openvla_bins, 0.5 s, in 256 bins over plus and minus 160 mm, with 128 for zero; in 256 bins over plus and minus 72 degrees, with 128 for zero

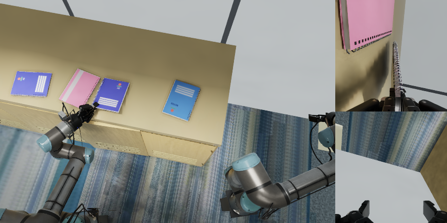R 783 20 1429, -7 -14 99, -99 9 -5, 88. L -361 -30 1387, 67 -60 44, 5 -55 -83, 10. Camera 1753, 0 -35 -94

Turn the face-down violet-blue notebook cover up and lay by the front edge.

128 128 128 128 128 128 255 128 131 136 128 128 128 101
